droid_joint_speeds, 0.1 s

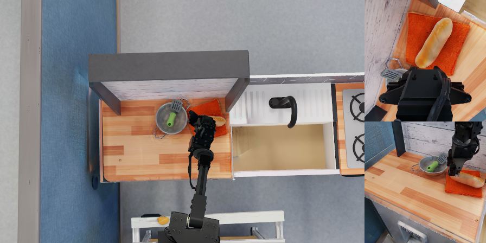R joints -12 19 18 12 46 44, 353 -41 54, 18 13 -97, -87 -44 -22, 27. Camera 255 -2 1156, 10 0 -100, -2 -100 0

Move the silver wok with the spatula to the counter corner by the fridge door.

[0.04, -0.08, 0.16, 0.23, -0.12, -0.46, 0.48]
